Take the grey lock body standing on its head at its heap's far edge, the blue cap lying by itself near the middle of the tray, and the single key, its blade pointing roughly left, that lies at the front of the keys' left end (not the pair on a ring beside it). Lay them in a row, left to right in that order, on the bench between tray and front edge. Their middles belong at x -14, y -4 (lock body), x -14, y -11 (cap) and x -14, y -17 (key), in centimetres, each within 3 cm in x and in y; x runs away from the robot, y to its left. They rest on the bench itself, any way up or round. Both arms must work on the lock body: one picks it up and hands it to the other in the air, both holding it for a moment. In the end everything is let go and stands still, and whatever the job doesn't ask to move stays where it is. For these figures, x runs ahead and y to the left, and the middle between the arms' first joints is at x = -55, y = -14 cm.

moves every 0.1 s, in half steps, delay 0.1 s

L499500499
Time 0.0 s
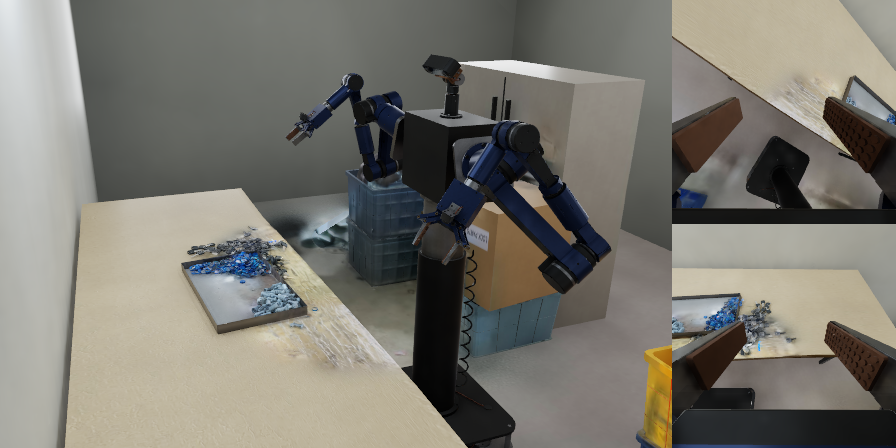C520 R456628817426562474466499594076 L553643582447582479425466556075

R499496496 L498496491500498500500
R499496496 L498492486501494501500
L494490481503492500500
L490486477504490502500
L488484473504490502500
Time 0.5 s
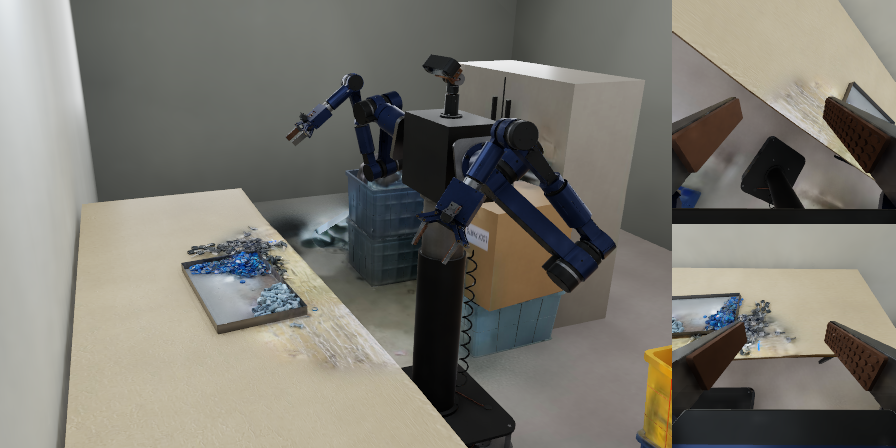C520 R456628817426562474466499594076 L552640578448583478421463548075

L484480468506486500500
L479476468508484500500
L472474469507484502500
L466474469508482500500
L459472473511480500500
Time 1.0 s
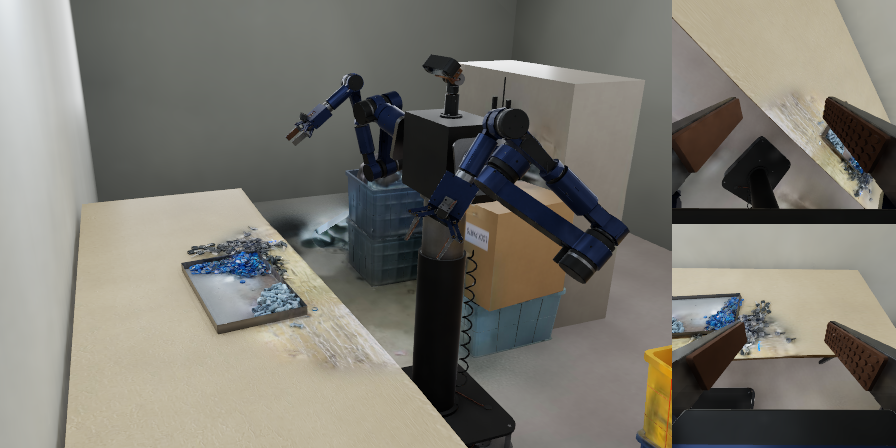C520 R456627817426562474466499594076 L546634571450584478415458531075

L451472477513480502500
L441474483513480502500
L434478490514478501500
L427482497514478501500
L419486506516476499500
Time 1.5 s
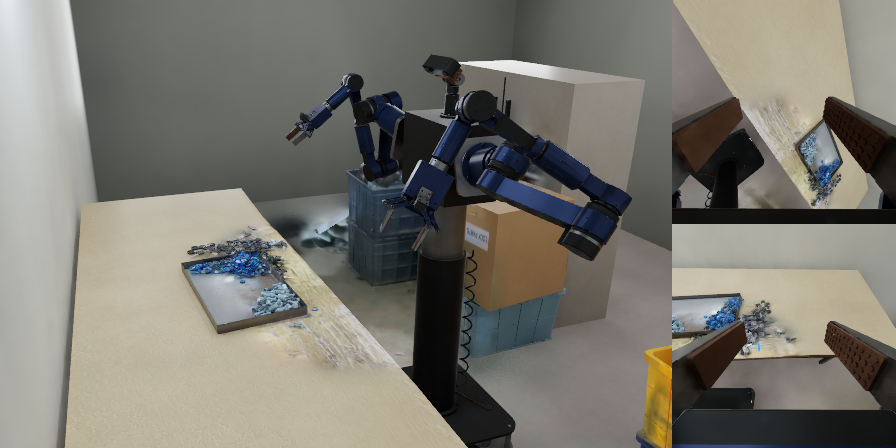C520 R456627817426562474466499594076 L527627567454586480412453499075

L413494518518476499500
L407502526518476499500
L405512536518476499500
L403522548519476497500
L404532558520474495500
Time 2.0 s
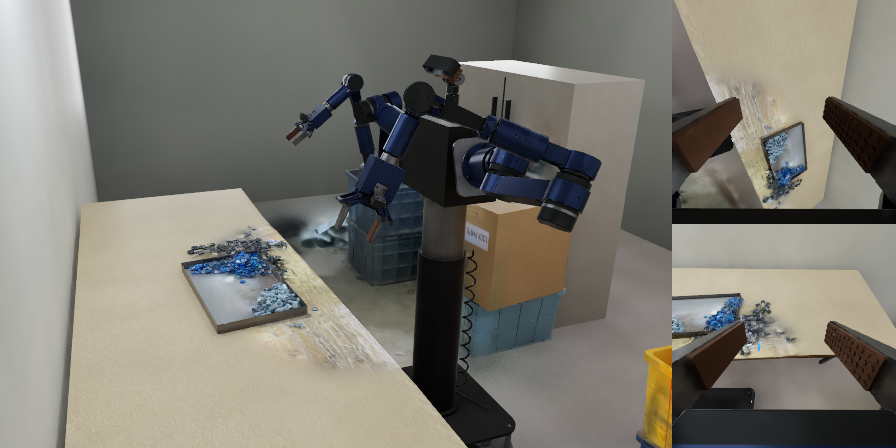C520 R456627817426562474466499594076 L504629575458590485416456469075

L405542568520474495500
L409552575520476495500
L416560583520476495500
L425568587520474492500
L432572592519476491500
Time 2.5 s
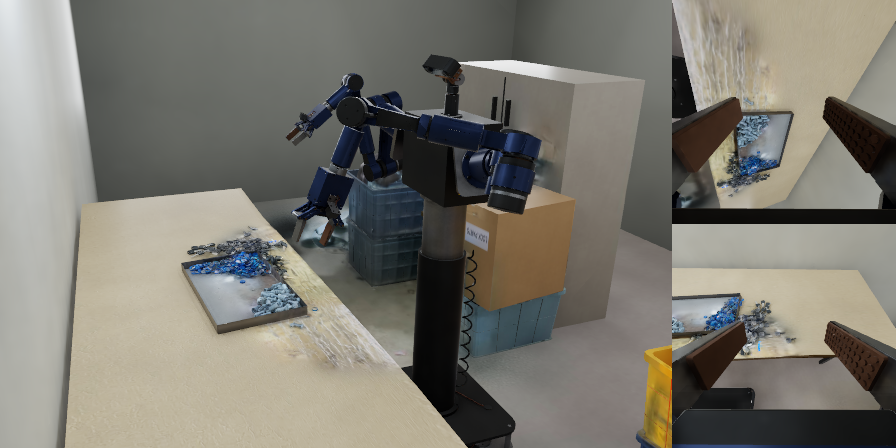C520 R456627817426562474466499594076 L480643596465594494428470438075

L441574595517478492500
L449576595517478492500
L459576595517478492500
L468574592514480492500
L475570585513482491500
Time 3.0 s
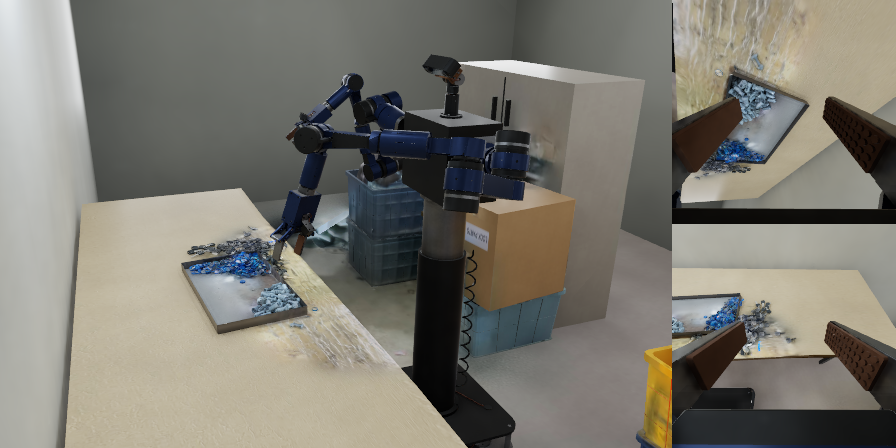C520 R456627817426562474466499594076 L467663621473596503444487418075

L482564579512484492500
L488556570510486493500
L492546559509488495500
L495536548506492495500
L499526534504496496500
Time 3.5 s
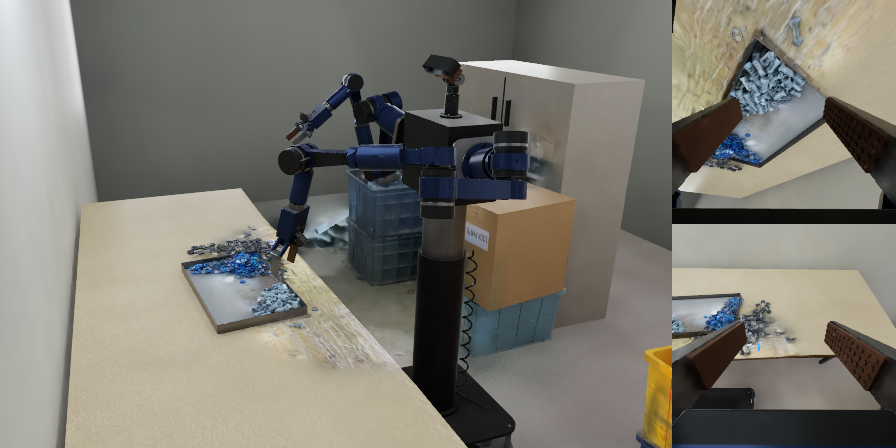C520 R456627817426562474466499594076 L464676639478597510457499410075

L498516518
L497506506
hold
hold
hold
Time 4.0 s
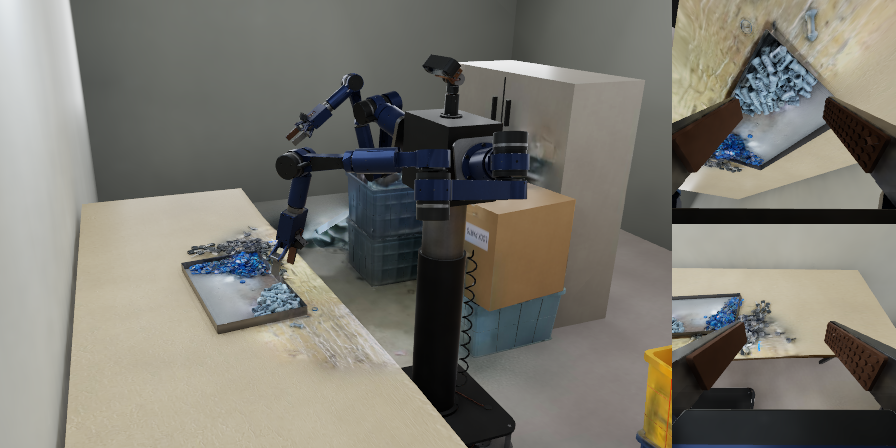C520 R456627817426562474466499594076 L463678641479597511458501409075

hold
L491506502
L471526513
L451548526
L445564534
L449570536
L462562532
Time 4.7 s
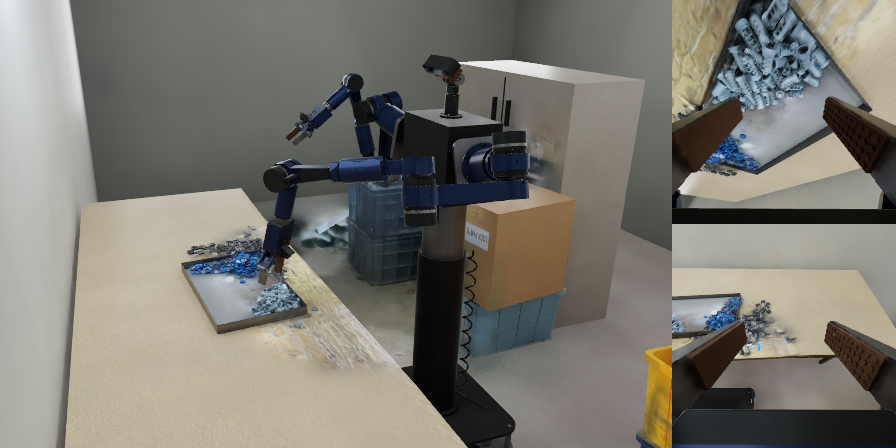C520 R456627817426562474466499594076 L450692648479597511458501409075

L479540522
L494516511
L500504503
hold
hold
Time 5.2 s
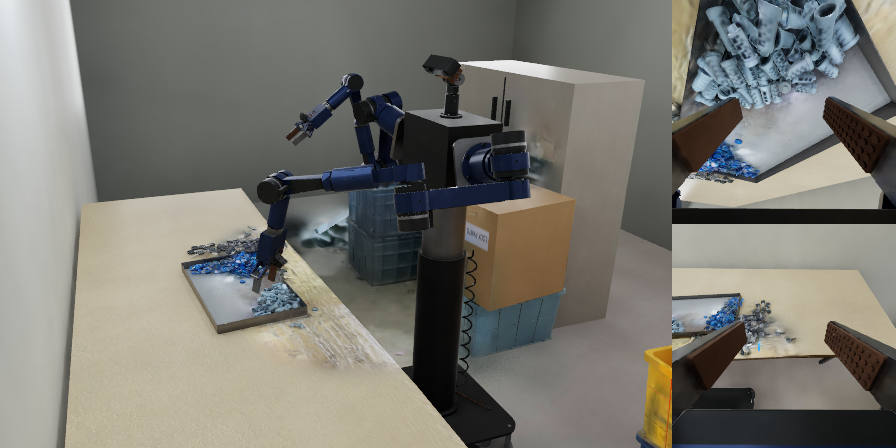C520 R456627817426562474466499594076 L448696650479597511458501409074

hold
L499502499500498500492
L500506497500498500492
L501508499500500500484
L501510499500500500484
L500510497500500500484
L501512499500500500484
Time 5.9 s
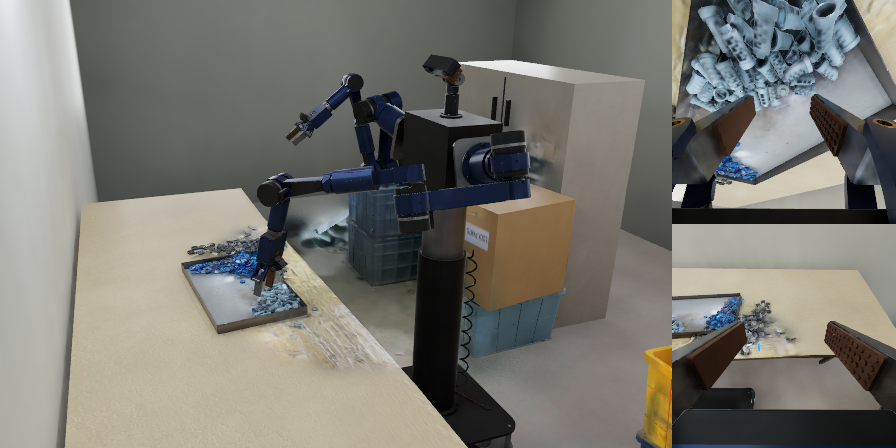C520 R456627817426562474466499594076 L449698650479597511458501409046

L501518499500500500484
L502524496500500500484
L501520499500500500490
L501514499
L500510500
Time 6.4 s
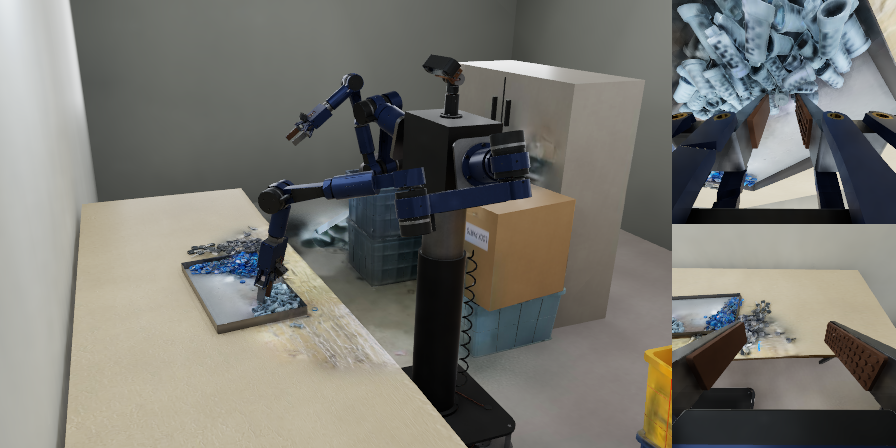C520 R456627817426562474466499594076 L449703649479597511458501409026

L500508500
L500504500500500500492
L500502500500500500492
L500500500500498500485
L500500500500498500488
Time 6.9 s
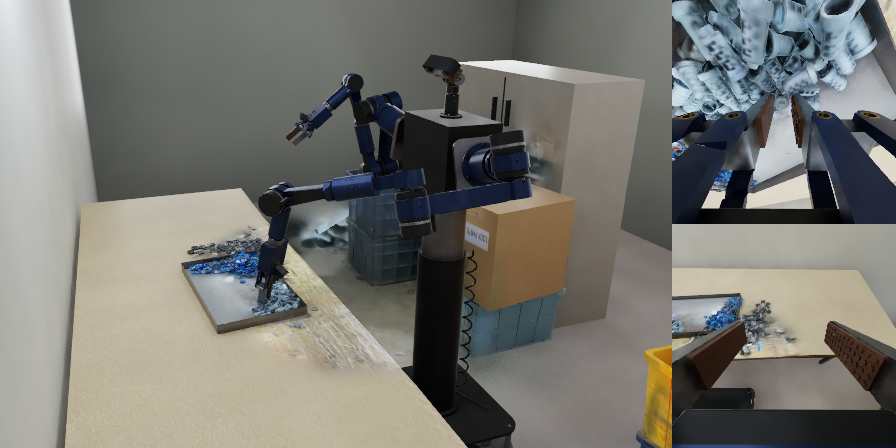C520 R456627817426562474466499594076 L449704649479597511458501409013

L499500499500500500490
L500500500500500500491
L500500500500500500495
L500500500500500500495
L500488500500500500495
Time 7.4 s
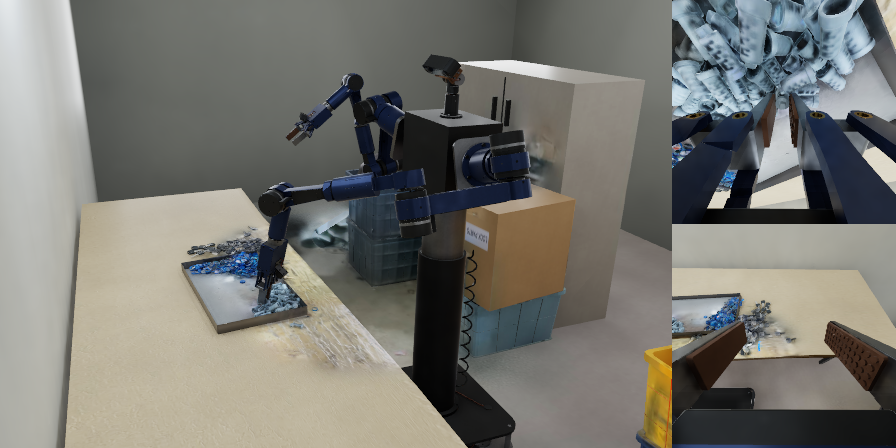C520 R456627817426562474466499594076 L449704649479597511458501409013

L500476500
L500472500
L499472499
L497472500
L499472501
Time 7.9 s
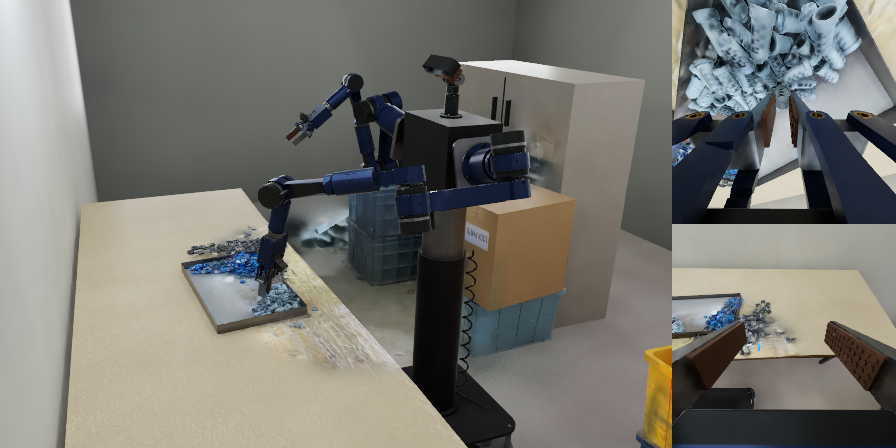C520 R456627817426562474466499594076 L449697649479597511457501410013

L500472500
L499472499
L499472499
L500472500
L499472501
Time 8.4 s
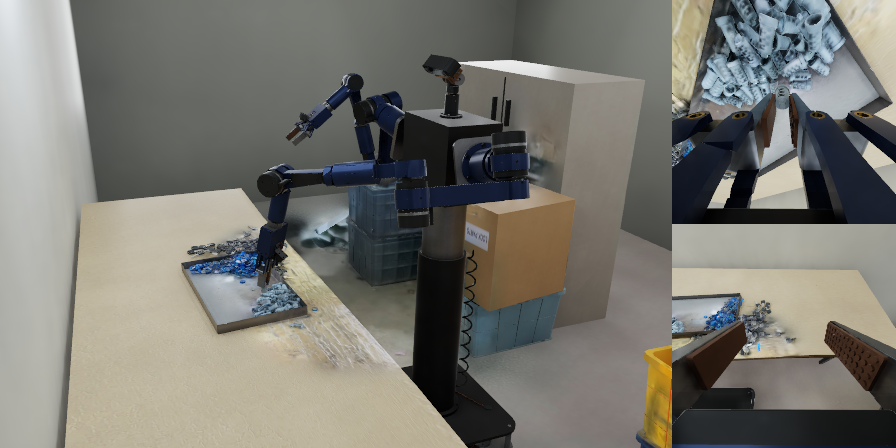C520 R456627817426562474466499594076 L449689649479597511457500410013

L499472501
L499482499
L499494499
hold
hold
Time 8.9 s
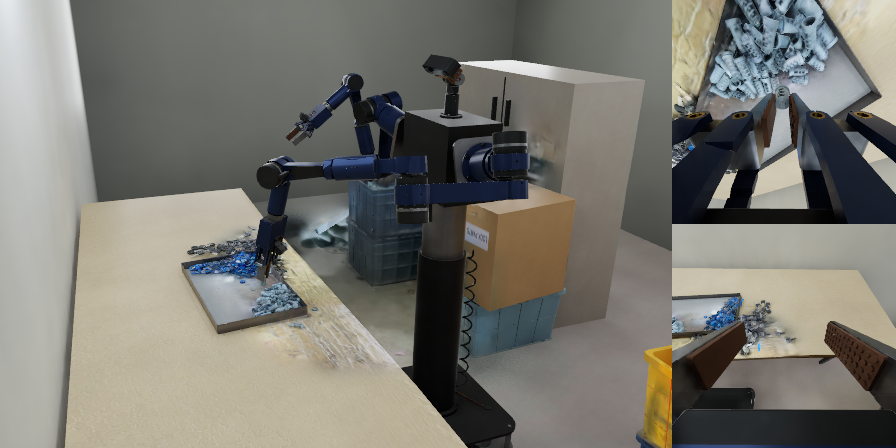C520 R456627817426562474466499594076 L449686649478597511457500410013

L504502502501498499490
L515506505509496495490
L528510507517492489490
L539510507523486484490
L548508511531482480490
L551500511538480479490
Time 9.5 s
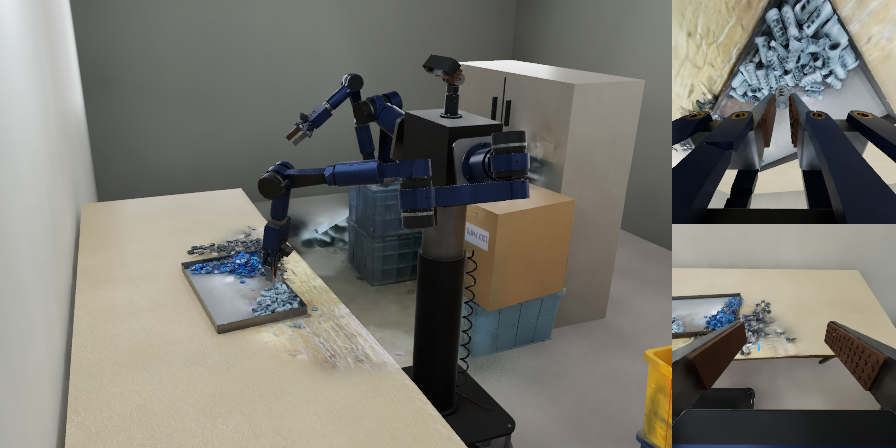C520 R456627817426562474466499594076 L459688653490595531471527408013

L549490509541478479490
L545480508543474476490
L539468505546472477490
L530458497545472478490
L520450490545472481490
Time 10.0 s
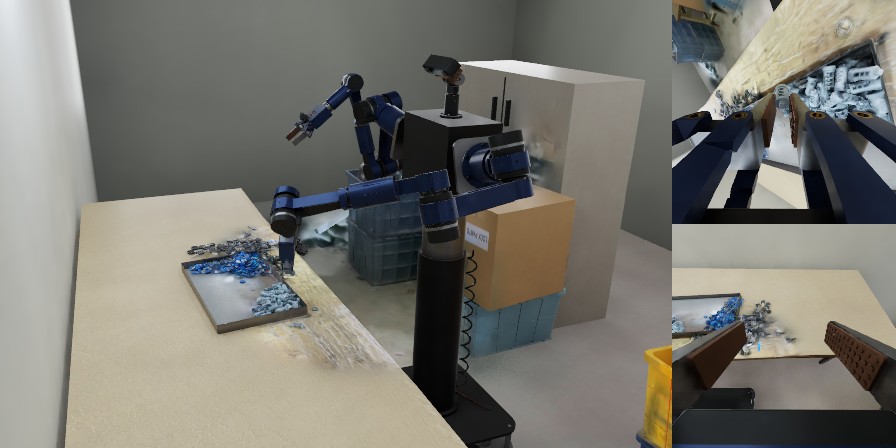C520 R456627817426562474466499594076 L469678655496574567503567426013

L511444482542470483490
L504442472539470483490
L497444467537474487490
L492450464532476490490
L493460466523480492490
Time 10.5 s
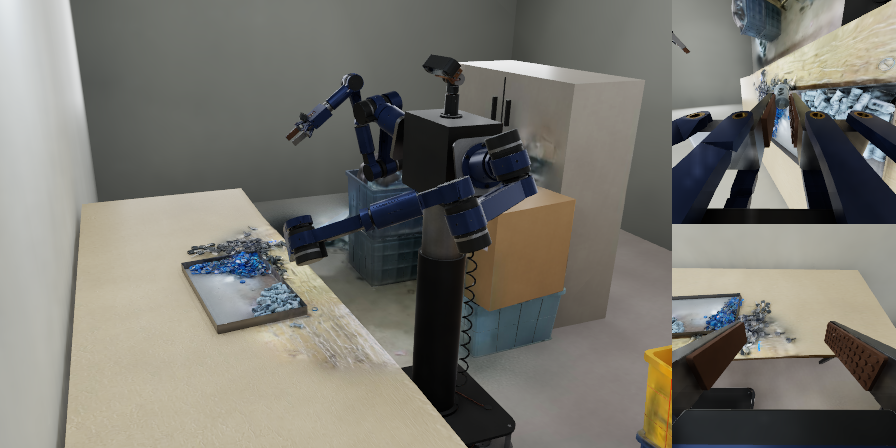C520 R456627817426562474466499594076 L469663648484548586527586457013

L494470473517486495490
L496482484510492496490
L497494494
hold
hold
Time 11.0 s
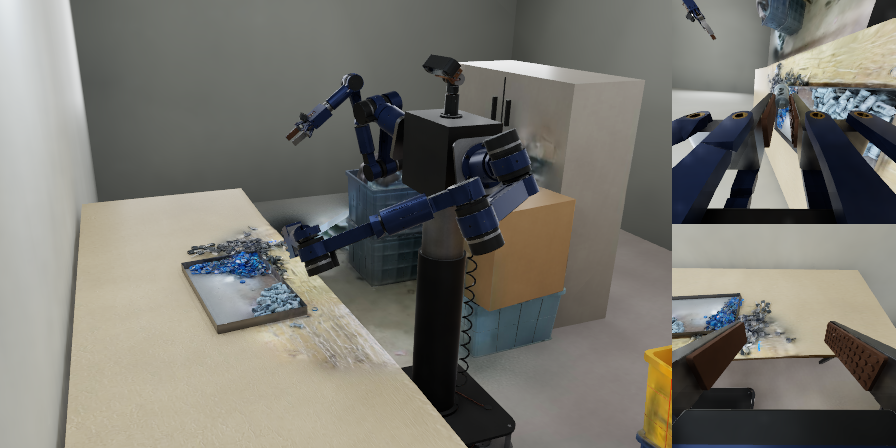C520 R456627817426562474466499594076 L468660646481543588531588463013

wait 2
R499498501
R494494505501500501500
R488490511506500503500
R482482516508498506500
R478476520510496507500
R471466519509496510500
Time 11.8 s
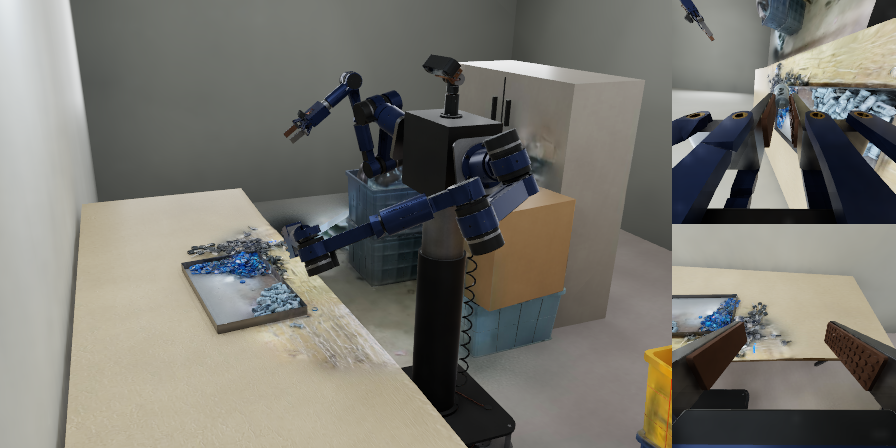C520 R452622820423559476465492593076 L468660646481543588531588463013

R467462520512496510500
R464456517514494509500
R461450511517492509500
R459446505518490511500
R458442495518488511500
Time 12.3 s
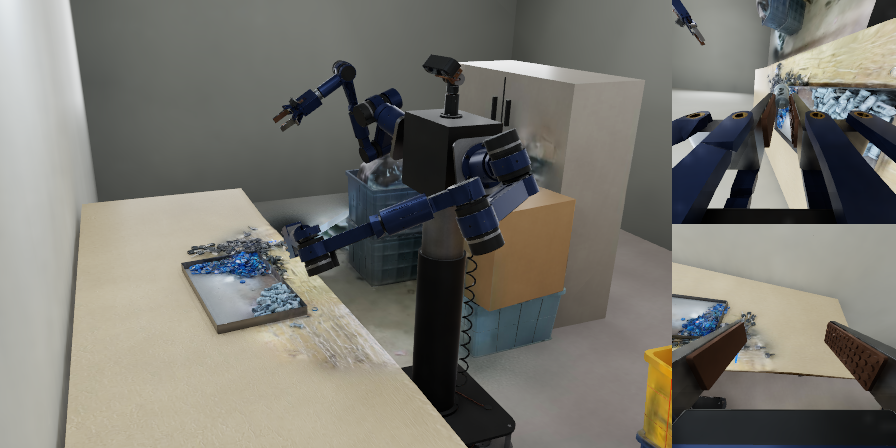C520 R441609823419554478460475588076 L468660646481543588531588463013

R456438481518486511500
R453436467518484511500
R453438451518482511500
R453444434518480508500
R455452416518478505500
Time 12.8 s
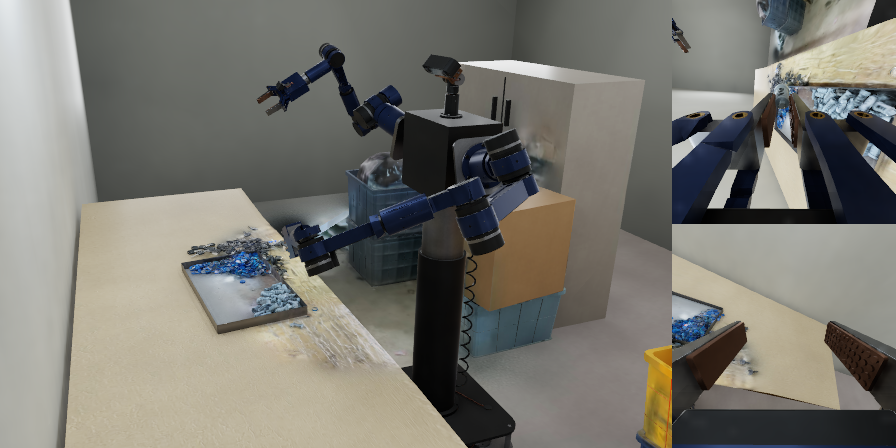C520 R427591811418550472449457575076 L468660646481543588531588463013

R458460398517474504500
R461472381514472501500
R466486365513472499500
R474502350511472498500
R481520338510472493500
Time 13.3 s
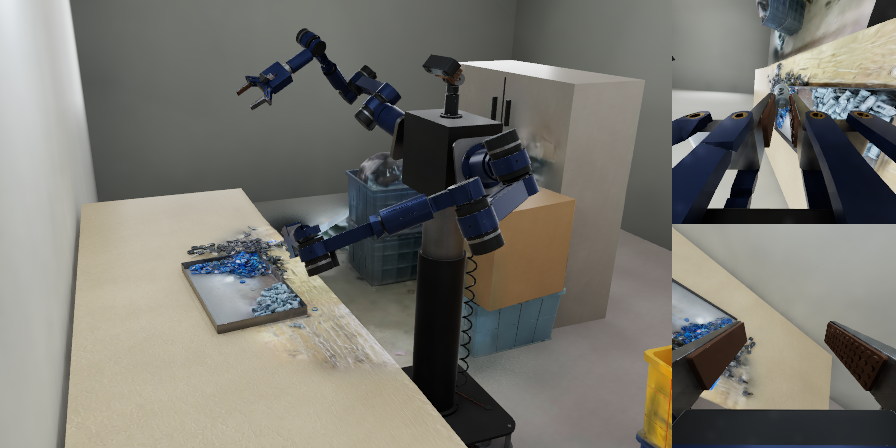C520 R418586775426553457433450554076 L468660646481543588531588463013

R490536333507470490500
R502552325506470489500
R512568324505472487500
R526582324502472485500
R538592329501474483500
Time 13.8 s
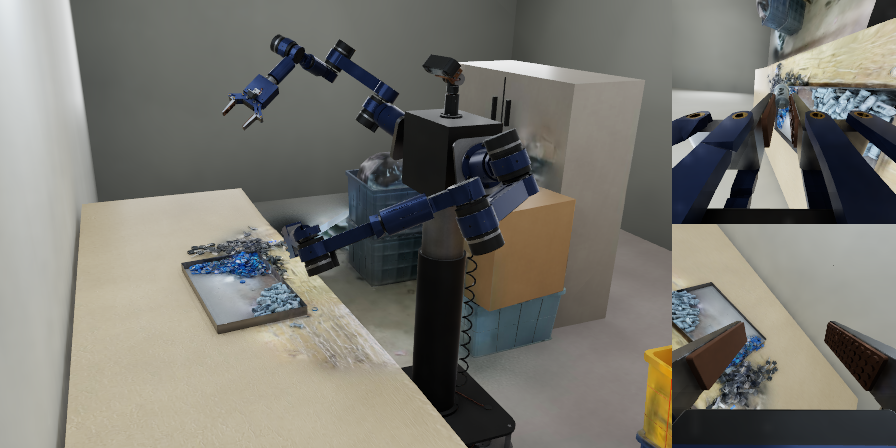C520 R419599732444560443417456534076 L468660646481543588531588463013

R550600335499476482500
R562606343498476480500
R571608353497478479500
R577608365497482479500
R582606376497484479500
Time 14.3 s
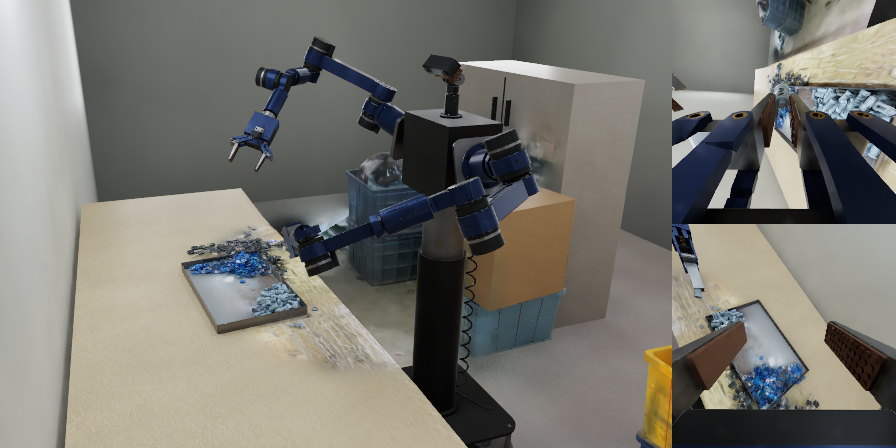C520 R434625691469565431405472517076 L468660646481543588531588463013

R587600388495484477500
R589592402495486480500
R584582414497490481500
R580572427497492481500
R573562438496494484500
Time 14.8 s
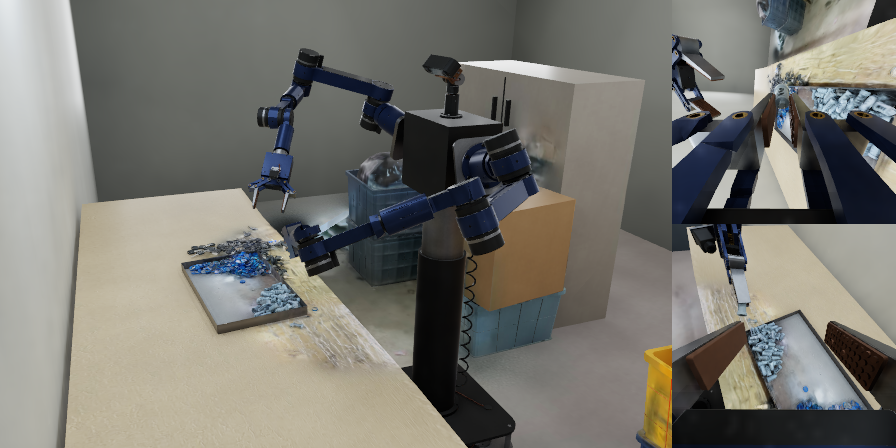C520 R456648665489566425401490507076 L468660646481543588531588463013

R563552450496494487500
R553540463498494489500
R536530475498498491500
R522516485
R510508496
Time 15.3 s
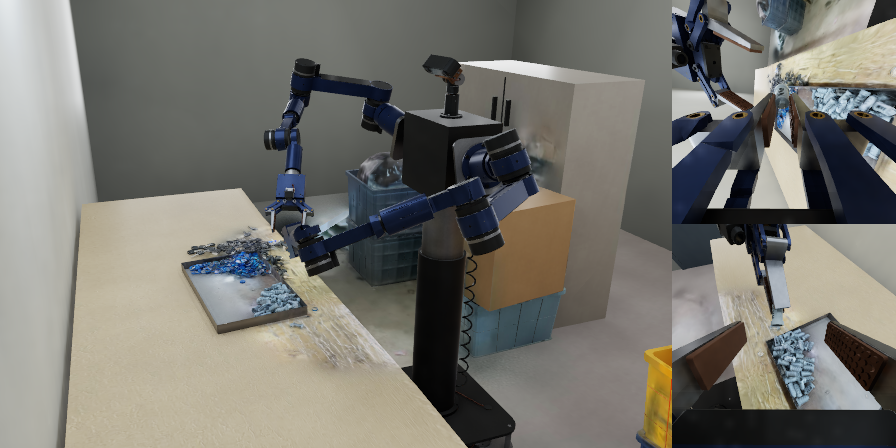C520 R468657656497564423400499504076 L468660646481543588531588463013

R504502499
hold
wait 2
R503512486
R510532466
R514536465
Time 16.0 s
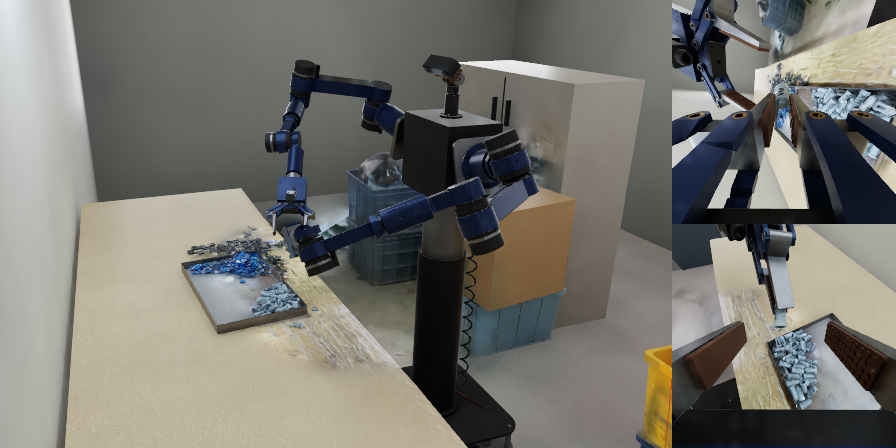C520 R468660652496564423400499504076 L468660646481543588531588463013

R511518482
R504504496
hold
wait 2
R501500499501500499492
R501500499501500499492
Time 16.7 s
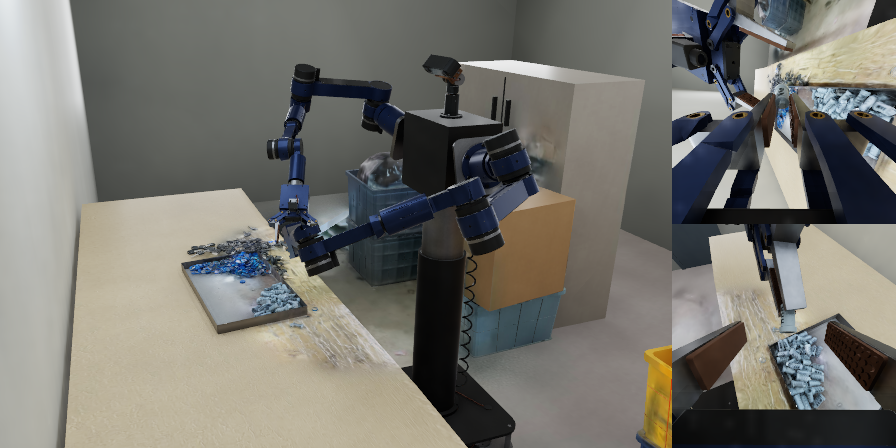C520 R470663650497565424400500504074 L468660646481543588531588463013

R500500500500500500484
R500500500500500500484
R500500500500500500484
R500500500500500500484
R500500500500500500484
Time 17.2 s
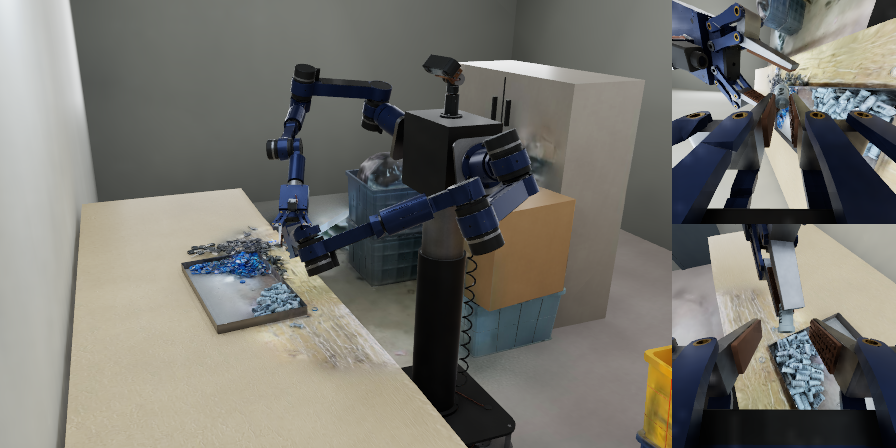C520 R470663650497564424400500504045 L468660646481543588531588463013

R500500500500500500484
R500500500500500500484
R500500500500500500484
R500500500500500500485
R500500500500500500488
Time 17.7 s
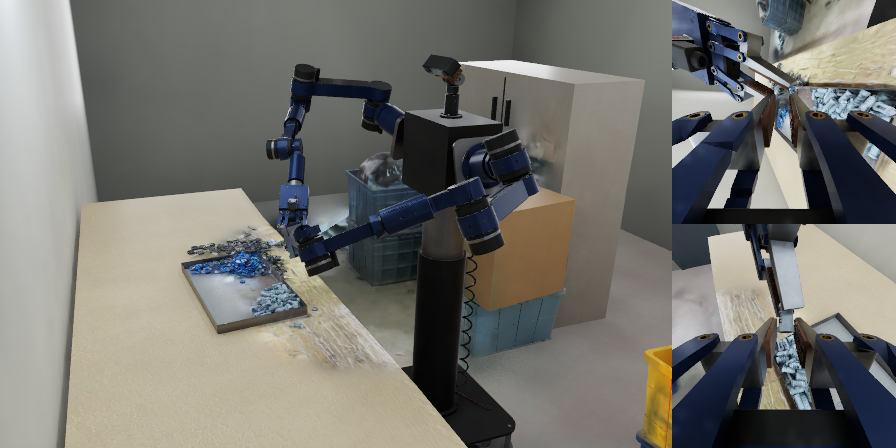C520 R470662650497564424400500504015 L468660646481543588531588463013

R500500500500500500490
R500500500500500500494
R500500500500500500494
R500500500500500500494
hold
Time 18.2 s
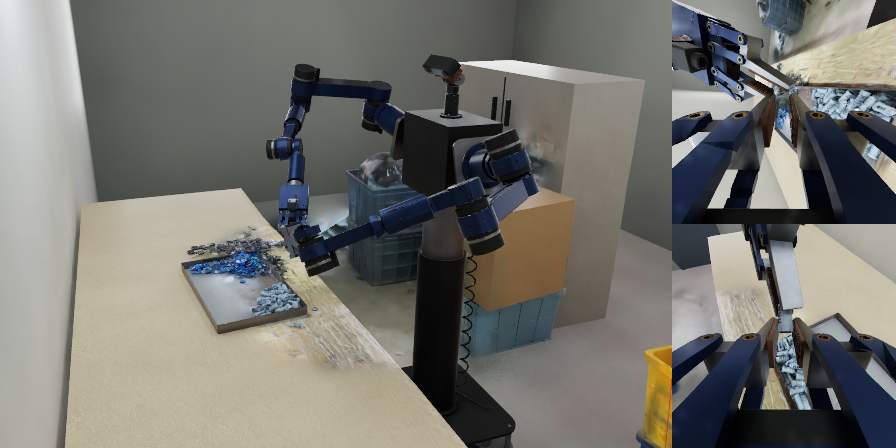C520 R470662650497564424400500504015 L468660646481543588531588463013

hold
hold
L500500500500500500522
L500500500500500500522
L500500500500500500517
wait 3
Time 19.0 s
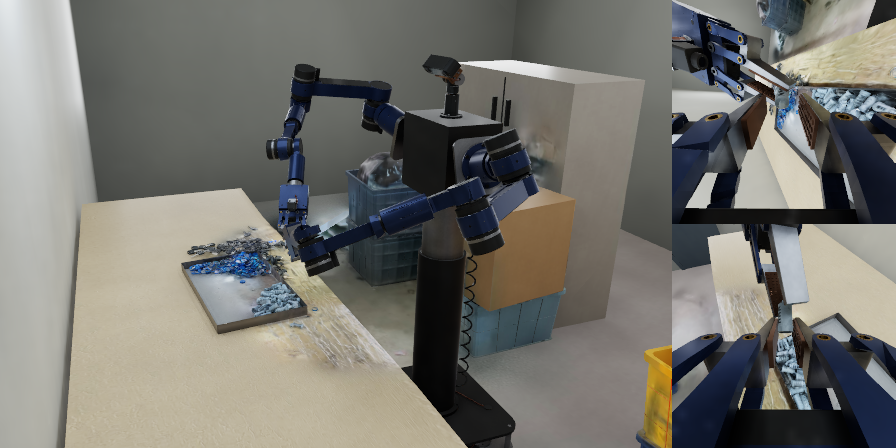C520 R470662650497564424400500504015 L468660646481543588531588463032

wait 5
L513488472
L540462414
L559442375
L548452399
L520480457
L505496493
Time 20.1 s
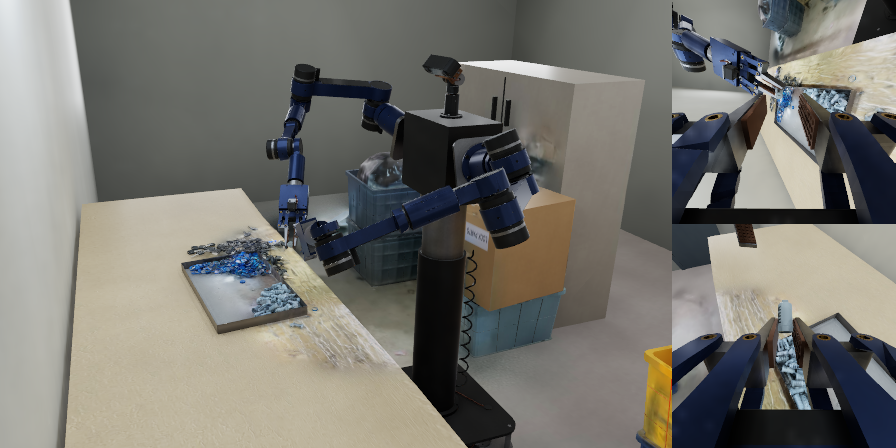C520 R470662650497564424400500504015 L479650624480544588532588464032

hold
hold
hold
R523558519514494501490
R576674571544486500490
R611736615564480501490
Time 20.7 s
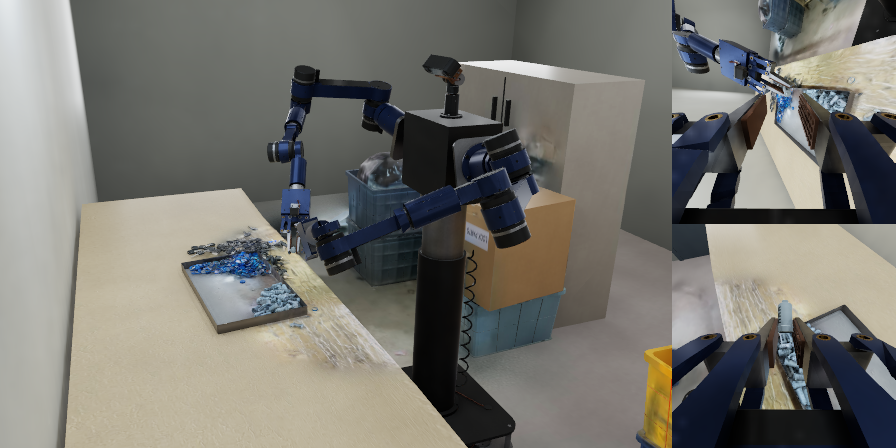C520 R476680658499576435400499499015 L479650624481543588532588464032

R592676600550482501490
R542568540518494499490
R505510506
hold
hold
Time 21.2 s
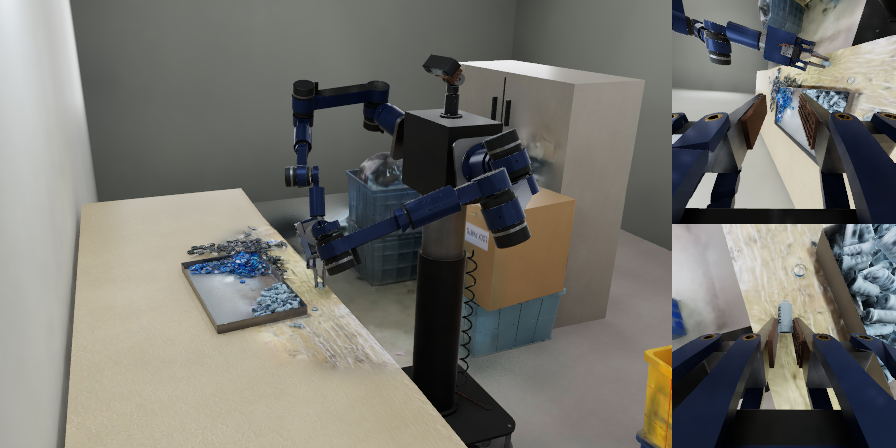C520 R489703670504588454400500491015 L479650624481543588532588464032

hold
R500510500
R500522500
R501520499
R503514500
R501510501
R500508500
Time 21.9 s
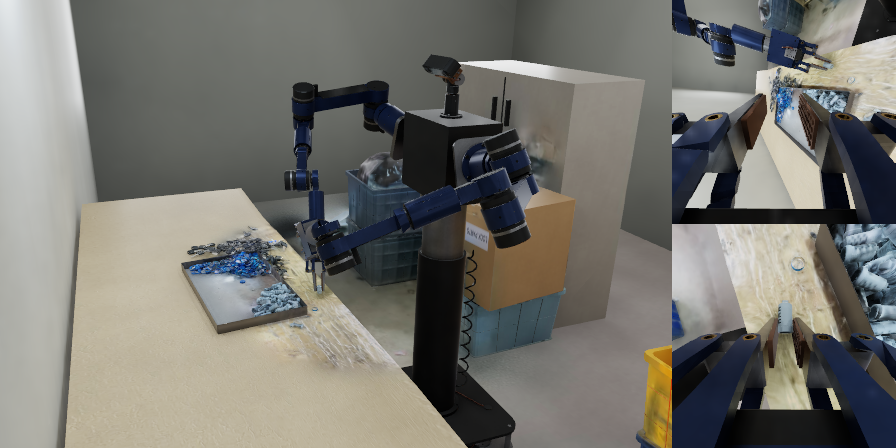C520 R489707670504588453400500492015 L479650624481543588532588464032

R500504500500500500514
R500500500500500500514
R500500500500500500511
hold
hold
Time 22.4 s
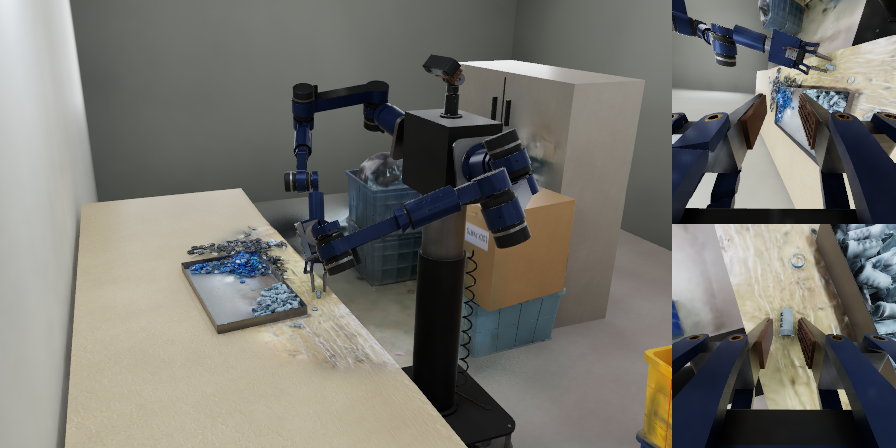C520 R488707670504588453400500492027 L479650624481543588532588464032

hold
hold
R500488500
R500476500
R499472499
R499476499
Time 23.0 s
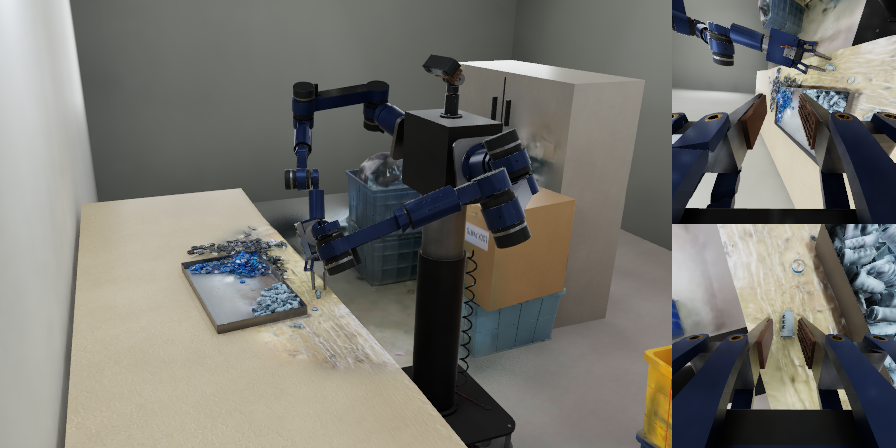C520 R489704670504588453400500491027 L479650624481543588532588464032

R500476500
R500472500
R497472500
R497476500
R500476500500500500524
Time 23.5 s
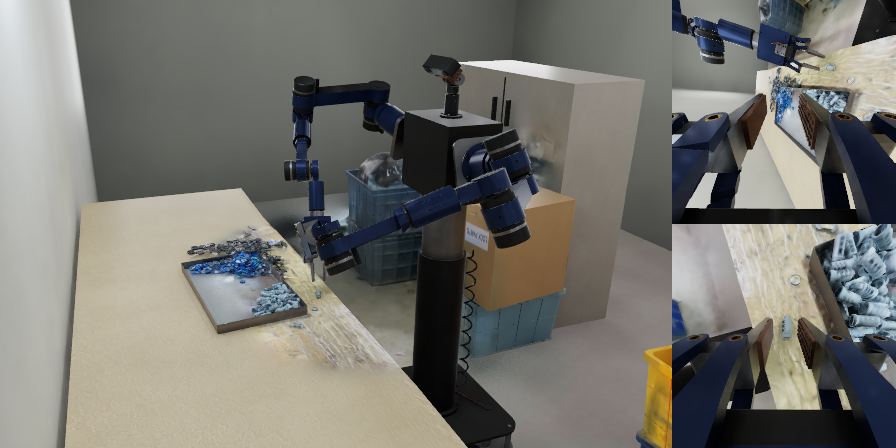C520 R488697670504588453400500491027 L479650624481543588532588464032

R500472500500500500524
R499472499500500500516
R499476499
R500488500
hold
